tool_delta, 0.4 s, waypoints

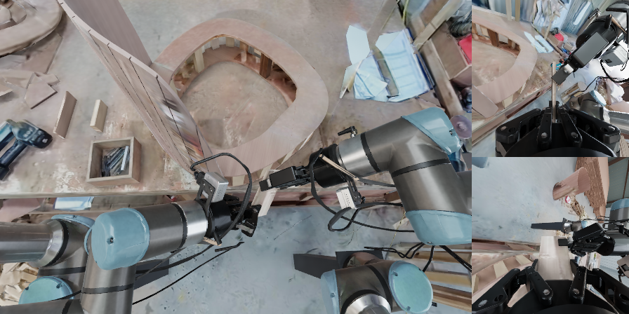R 93 517 130, -70 71 -10, -68 -70 -22, 74. L 52 535 80, 69 69 24, 65 -44 -62, 8. Camera 873, 2 93 36, 100 -2 0

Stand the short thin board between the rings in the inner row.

R500500500500500500460 L500500500500500500496
